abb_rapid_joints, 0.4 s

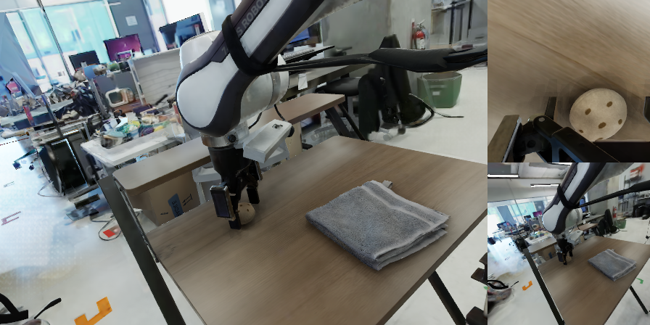R joints 12 77 4 -50 -6 126 -13, 740 192 12, -2 -1 -100, -50 87 0, 86. Camera 272 436 358, 80 -45 -40, -56 -81 -20
MoveAbsJ [12.3,77.0,4.1,-50.0,-5.5,125.8,-13.1], vmax, fine, tool0;
g_MoveTo 86.3;

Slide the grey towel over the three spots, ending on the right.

MoveAbsJ [12.3,77.6,4.2,-47.4,-5.3,124.7,-13.4], vmax, fine, tool0;
g_MoveTo 88.2;
